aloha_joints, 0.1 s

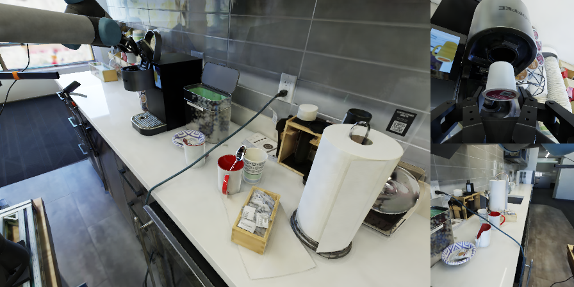R joints -155 -74 82 -143 -90 180, 628 436 367, 64 30 -71, -42 91 0, 46. Camera 228 -579 545, 57 63 -54, 75 -66 2
[-2.713, -1.285, 1.425, -2.495, -1.564, 3.142, 0.55]

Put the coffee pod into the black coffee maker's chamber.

[-2.711, -1.277, 1.457, -2.532, -1.565, 3.143, 0.08]
